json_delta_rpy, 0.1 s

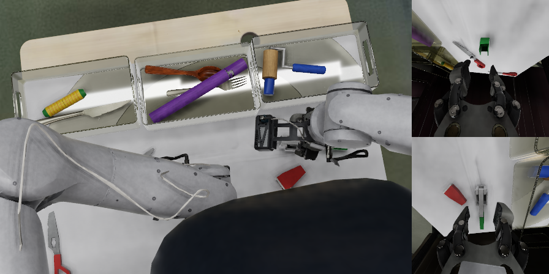R 317 -190 70, 2 15 -99, 98 -22 -2, 56. L 252 122 95, 16 39 -91, -99 12 -13, 39. Camera 187 34 1117, 16 -2 -99, -15 -99 0

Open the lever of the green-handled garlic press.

{"right": {"position": {"x": -0.5, "y": -0.3, "z": -0.5}}}
